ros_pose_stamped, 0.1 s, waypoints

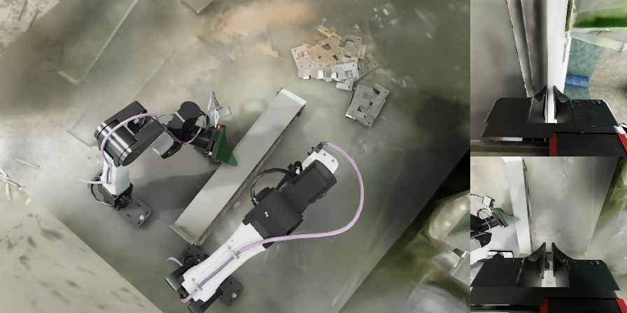R 275 -206 323, 49 2 -87, 3 -100 -1, 13. L 290 -18 46, 38 -88 -28, 1 -30 95, 12. Camera 98 -190 1333, 16 13 -98, 63 -78 0
right_pose: {position: {x: 0.2748, y: -0.2062, z: 0.3234}, orientation: {x: -0.967, y: -0.013, z: -0.253, w: 0.008}}
right_gripper: {position: 0.0128}
left_pose: {position: {x: 0.2905, y: -0.0185, z: 0.0458}, orientation: {x: 0.791, y: 0.121, z: 0.153, w: 0.580}}
left_gripper: {position: 0.0120}

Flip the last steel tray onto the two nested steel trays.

right_pose: {position: {x: 0.2751, y: -0.2055, z: 0.3233}, orientation: {x: -0.968, y: -0.014, z: -0.251, w: 0.012}}
right_gripper: {position: 0.0123}
left_pose: {position: {x: 0.2934, y: 0.0097, z: 0.0558}, orientation: {x: 0.782, y: 0.155, z: 0.191, w: 0.572}}
left_gripper: {position: 0.0117}
